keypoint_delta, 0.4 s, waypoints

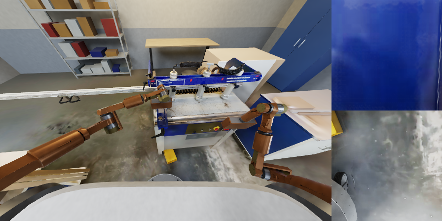R 455 592 348, 0 98 18, 100 0 1, 84. L -32 597 538, -2 97 25, 100 0 9, 78. Base. Camera 626, 0 75 67, 100 -1 0

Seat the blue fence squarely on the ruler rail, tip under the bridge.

R500500500 L500508505461499497543500505 B500500500
